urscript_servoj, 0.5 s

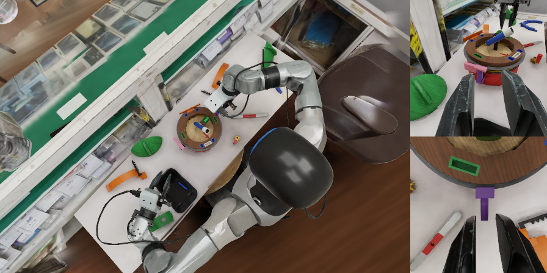R joints -72 -56 64 -12 21 52 64, 277 -100 88, -1 25 -97, 100 3 0, 16. L joints -37 104 -92 -1 -93 -59 -63, 214 202 157, 44 -88 -17, -89 -45 1, 22. Camera 82 155 919, 18 -16 -97, -67 -74 0
servoj([-1.2552, -0.9729, 1.1165, -0.2100, 0.3680, 0.9125, 1.1156]) # right
rq_move(206) # right
servoj([-0.6465, 1.8072, -1.6124, -0.0160, -1.6303, -1.0331, -1.0987]) # left
rq_move(188) # left

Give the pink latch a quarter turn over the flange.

servoj([-1.2567, -0.9737, 1.1156, -0.2100, 0.3684, 0.9134, 1.1166]) # right
rq_move(205) # right
servoj([-0.7944, 1.5837, -1.5398, 0.2791, -1.4895, -1.0244, -1.2656]) # left
rq_move(208) # left
